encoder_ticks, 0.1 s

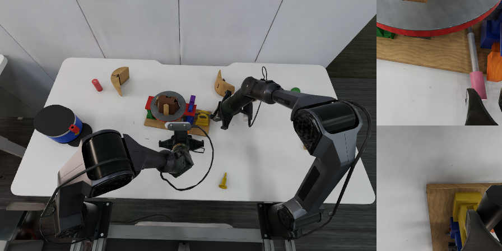R joints 16 116 -70 27 42 96, 365 -128 84, 7 38 -92, -98 18 0, 20. L joints -65 123 -55 -94 -40 38, 287 16 55, 69 1 -72, 1 -100 1, 26. Camera -12 3 765, 44 -2 -90, 0 -100 2
2225,3362,1246,2355,2526,3144,20,1307,3442,1427,977,1592,2485,26

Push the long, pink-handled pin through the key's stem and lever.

2225,3362,1246,2355,2526,3144,0,1308,3446,1419,975,1585,2493,26
